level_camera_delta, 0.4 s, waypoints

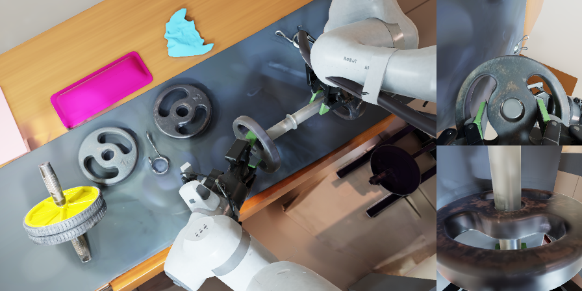R 241 927 348, -2 95 -30, 53 -24 -81, 28. L 83 913 243, 45 30 84, -21 -88 42, 68. Camera 1005, 0 97 26, 100 0 0

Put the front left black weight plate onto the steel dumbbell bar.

R498500500500500500472 L505504510494481511460
